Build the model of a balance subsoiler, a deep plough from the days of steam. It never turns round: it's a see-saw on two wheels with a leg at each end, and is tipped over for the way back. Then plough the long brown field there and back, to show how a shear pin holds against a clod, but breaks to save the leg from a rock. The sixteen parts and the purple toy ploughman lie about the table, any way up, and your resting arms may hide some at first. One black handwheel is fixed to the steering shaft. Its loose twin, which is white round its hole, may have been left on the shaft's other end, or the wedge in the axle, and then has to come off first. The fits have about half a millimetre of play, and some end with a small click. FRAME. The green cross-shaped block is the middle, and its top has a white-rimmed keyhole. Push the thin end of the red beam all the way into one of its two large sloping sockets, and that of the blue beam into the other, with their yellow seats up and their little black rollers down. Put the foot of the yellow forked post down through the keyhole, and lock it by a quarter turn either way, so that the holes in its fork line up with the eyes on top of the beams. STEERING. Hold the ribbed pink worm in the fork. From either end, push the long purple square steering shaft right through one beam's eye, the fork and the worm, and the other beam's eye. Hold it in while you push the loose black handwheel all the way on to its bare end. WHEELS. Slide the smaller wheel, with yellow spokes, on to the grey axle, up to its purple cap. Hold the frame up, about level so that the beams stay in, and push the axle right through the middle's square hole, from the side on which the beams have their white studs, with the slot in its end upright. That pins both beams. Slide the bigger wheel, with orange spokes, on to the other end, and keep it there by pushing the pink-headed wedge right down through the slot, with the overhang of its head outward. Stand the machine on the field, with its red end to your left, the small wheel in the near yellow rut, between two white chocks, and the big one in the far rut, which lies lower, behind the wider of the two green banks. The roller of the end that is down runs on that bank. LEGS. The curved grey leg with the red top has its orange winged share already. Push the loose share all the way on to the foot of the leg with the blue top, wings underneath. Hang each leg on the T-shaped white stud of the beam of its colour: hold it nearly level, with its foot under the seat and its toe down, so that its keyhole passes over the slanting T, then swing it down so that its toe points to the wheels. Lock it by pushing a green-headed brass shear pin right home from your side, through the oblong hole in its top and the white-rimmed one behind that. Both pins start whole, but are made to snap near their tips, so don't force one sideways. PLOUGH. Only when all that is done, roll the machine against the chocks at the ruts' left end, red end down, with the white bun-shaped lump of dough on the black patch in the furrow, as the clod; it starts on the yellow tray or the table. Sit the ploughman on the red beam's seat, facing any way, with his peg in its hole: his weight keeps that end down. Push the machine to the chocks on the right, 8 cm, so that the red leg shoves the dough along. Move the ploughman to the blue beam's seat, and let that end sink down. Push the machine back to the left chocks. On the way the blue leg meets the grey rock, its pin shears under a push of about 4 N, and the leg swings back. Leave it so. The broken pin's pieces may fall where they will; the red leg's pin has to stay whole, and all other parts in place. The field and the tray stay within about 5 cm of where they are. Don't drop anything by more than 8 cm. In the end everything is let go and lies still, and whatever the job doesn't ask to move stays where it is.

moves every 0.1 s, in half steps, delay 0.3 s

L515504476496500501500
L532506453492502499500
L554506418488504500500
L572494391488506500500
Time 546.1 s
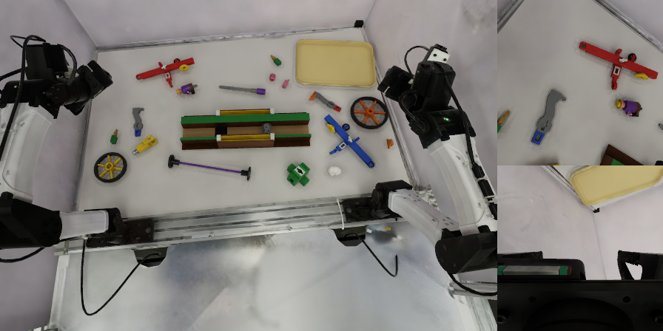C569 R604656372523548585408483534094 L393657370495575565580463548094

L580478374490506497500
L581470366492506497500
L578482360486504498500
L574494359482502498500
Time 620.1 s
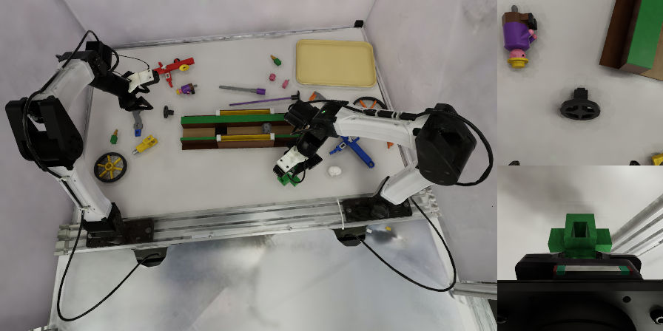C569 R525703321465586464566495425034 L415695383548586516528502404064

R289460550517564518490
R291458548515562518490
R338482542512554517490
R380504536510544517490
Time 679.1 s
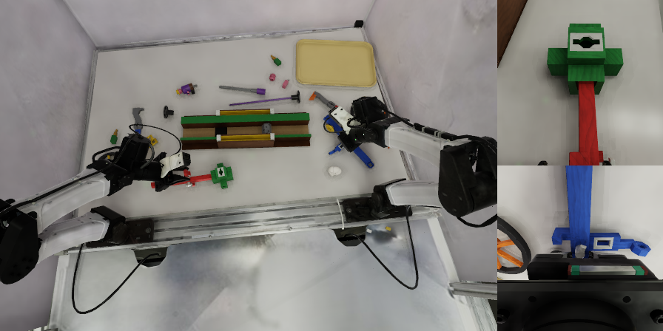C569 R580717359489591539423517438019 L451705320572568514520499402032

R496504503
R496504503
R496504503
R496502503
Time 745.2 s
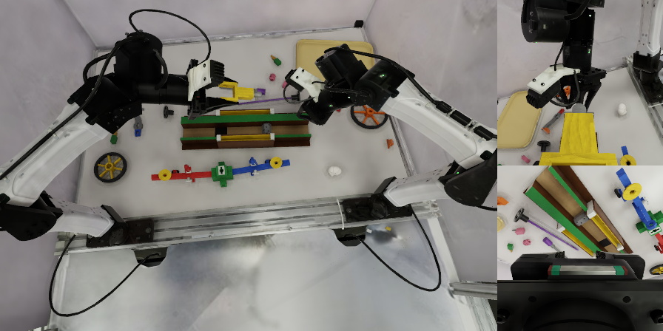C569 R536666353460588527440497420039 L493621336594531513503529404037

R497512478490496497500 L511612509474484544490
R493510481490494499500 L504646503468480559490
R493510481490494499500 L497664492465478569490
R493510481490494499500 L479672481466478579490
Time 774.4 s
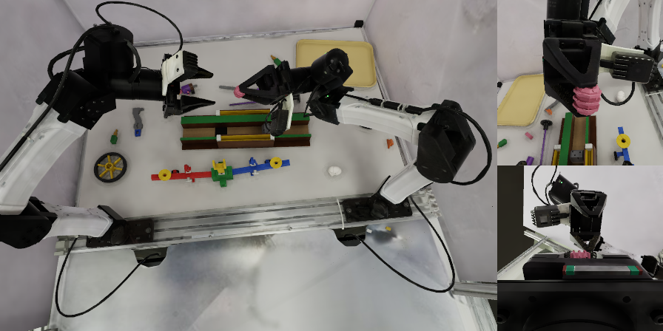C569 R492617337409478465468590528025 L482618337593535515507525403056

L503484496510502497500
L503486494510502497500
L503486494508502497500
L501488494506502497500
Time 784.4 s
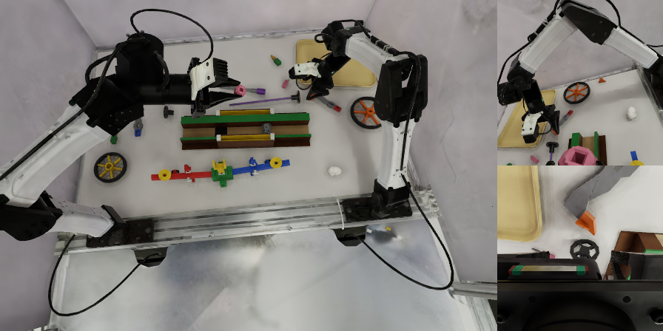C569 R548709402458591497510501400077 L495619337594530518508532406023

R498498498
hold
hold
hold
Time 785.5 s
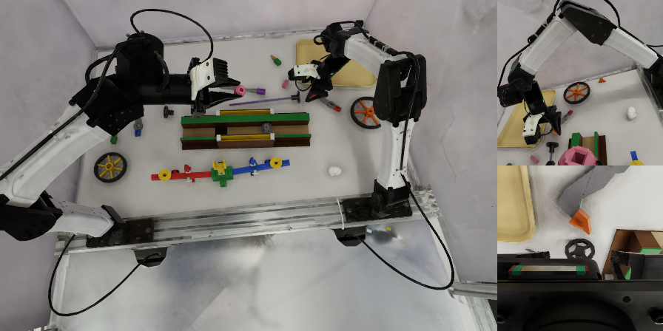C569 R547709401457590495510499400077 L495619337594530518508532406023

R483538506
R487528508
R487526508
R489522510
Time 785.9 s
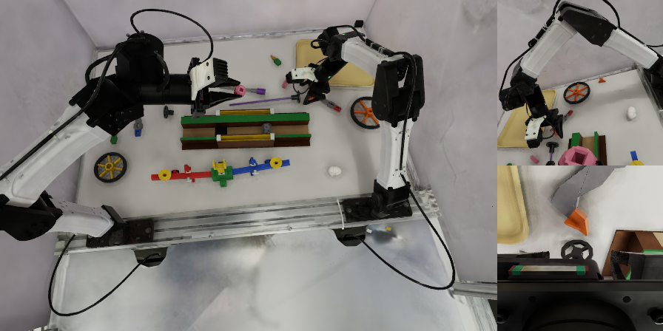C569 R546712400457590494510498401077 L495619337594530518508532406023

R489522508
R489524506
R486526504
R488522504
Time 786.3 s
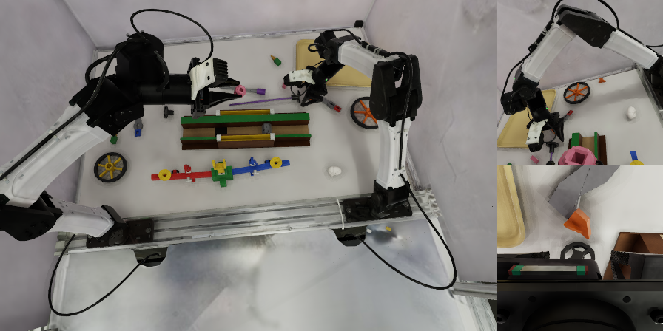C569 R544715400457590494510498401077 L495619337594530518508532406023

R493518507
R497514508
R499512508
R499512506
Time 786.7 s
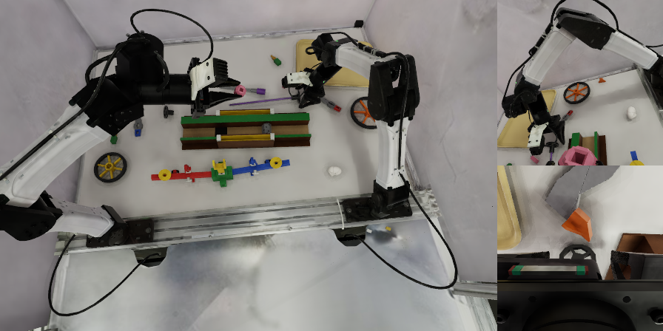C569 R543717400457590494510498401077 L495619337594530518508532406023

R499512506502500500460
R499510506502500498460
R501510506502500498460
R501510506502500498460
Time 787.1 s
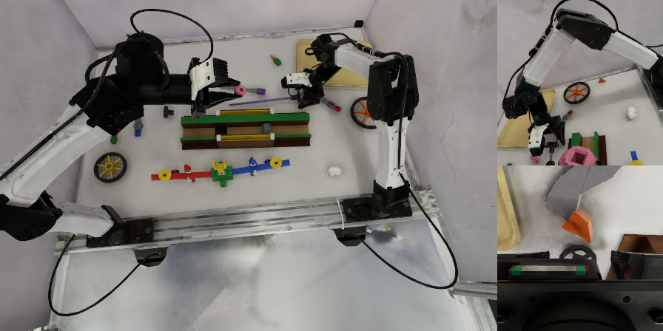C569 R543718400457590494510498401071 L495619337594530518508532406023

R501510506502500498460
R501508506502500498460
R501508506
R501508506
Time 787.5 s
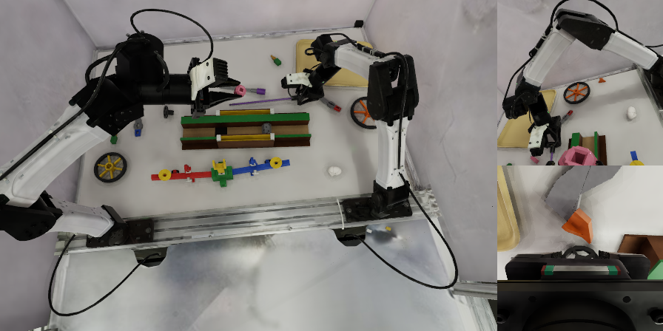C569 R542718400457590494510498401045 L495619337594530518508532406023

R501508506
R501508506
R501508506
R501508504
R501508504
R501508504
R501468510504500503490 L496498497
R504430514507498507490 L493498493
R516404496503498508490 L496500497
R525382478501498506490 L502500500
R553358442499498506490
R571332416501498508490
R590326389504498512490 L521516509486490500500
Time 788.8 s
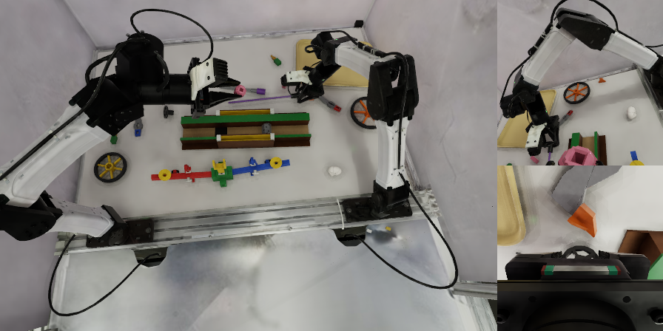C569 R542715400457590493510498401045 L495619337594530518508532406023

R597340366504496512490 L540530515472480500500
R590378345500494512490 L573560520449462493500
R582408332497494510490 L594580526436448486500
R573442323498494512490 L600600521424434476500
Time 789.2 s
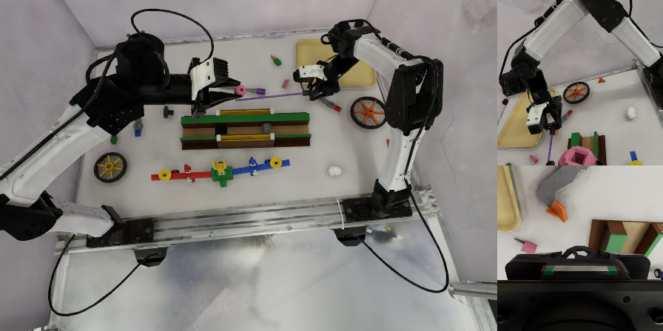C569 R552698390456590495510499400045 L496620337593531518509530405023

R566462318498494512490 L597622519417424471500
R551490326504494514490 L584634507412416461500
R542510335506494515490 L574628496412410449500
R518530360506494513490 L552620481415408437500
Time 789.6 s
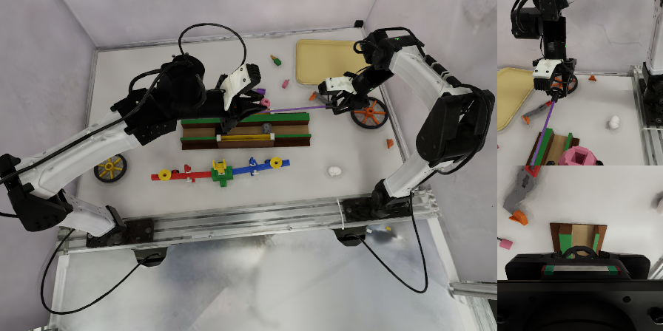C569 R565687367454589494510499400045 L510633336590535525526501403023

R501538385504494514490 L534612471416404427500
R481534432502494512490 L507602463418404416500
R471528466504496512490 L488594457419404408500
R475518491503496508490 L461588453424408399500
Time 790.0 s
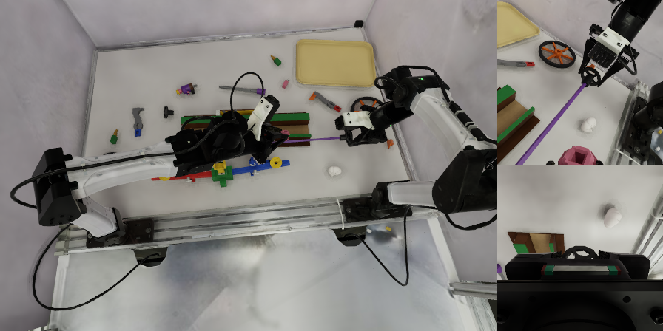C569 R572690342452587495510499400045 L522659329583539540554460426023

R488512498501500504490 L445584451427410393500
R496502501 L434570458438420397500
R497500496 L433554469447430402500
R497496492 L438530486461444416500
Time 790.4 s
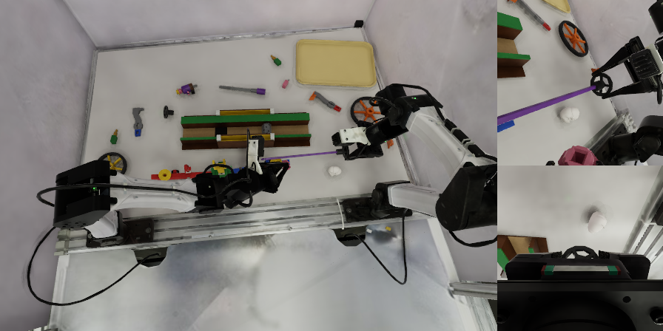C569 R570696336451587493513500401045 L523679317575533557556423470023

R499494492 L443518498471454431500
R499494490 L454504506481466452500
R499494490 L465498509490476469500
R499496490 L471496510494484483500
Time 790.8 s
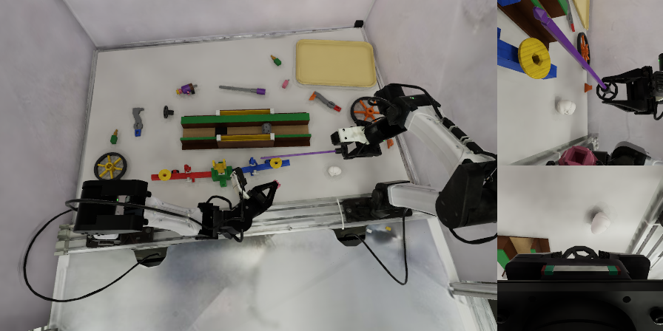C569 R570697337451587493513500401045 L516691309568522570527404504023

R499496490 L475502507497488492500
R497496492 L474508505500490498500
R497496494 L476510505500492500500
R497498496 L480508503500492502500
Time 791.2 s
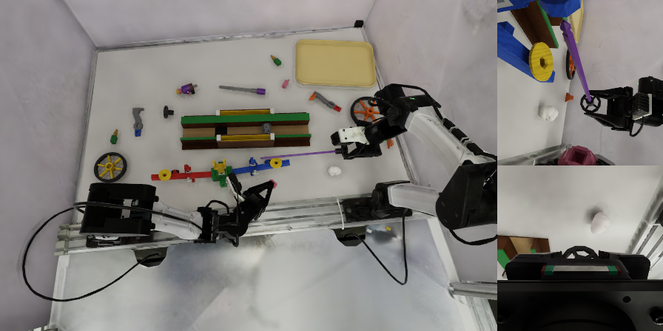C569 R570697337451587494513500401045 L514690309565516575511401512023

L488504502
L496500499
hold
hold
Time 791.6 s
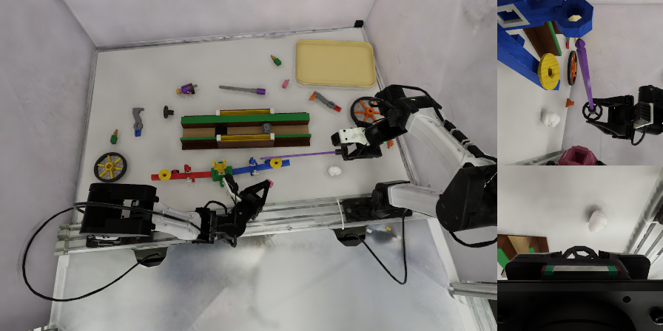C569 R570696336450586493512500401045 L512691310562516577509401513023

hold
hold
R502498502514500500490 L507476509508508517500
R503496504526500501490 L515450520514516532500
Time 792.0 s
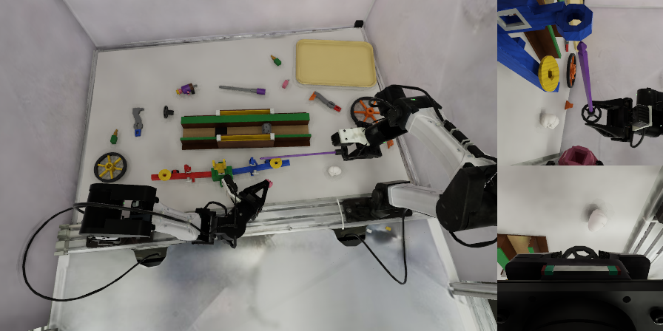C569 R570696336450586493512499401045 L511691310561516578509401513023

R501496506538500501490 L504428528525528563500
R500494512545500502490 L494408531531538585500
R498498518544500500490 L478410533538552604500
R498500518542500500490 L469434526541562622500
R497500523544500500490 L459470522538574632500
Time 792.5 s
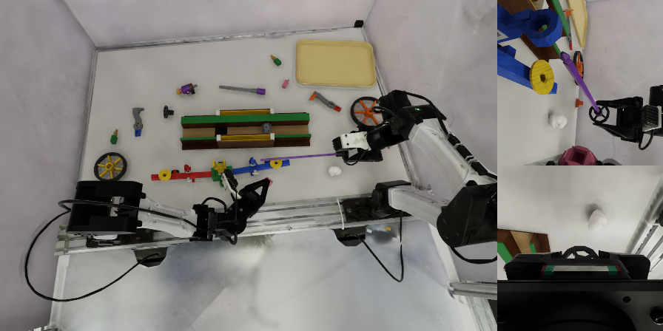C569 R570696334448586502512510401045 L511686312563521575525403506023

R499500522544500498490 L452492519534582637500
R491498523538500497490 L446522515524596636500
R485496524530500496490 L441540512516604631500
R485498524518502496490 L437558508506616618500
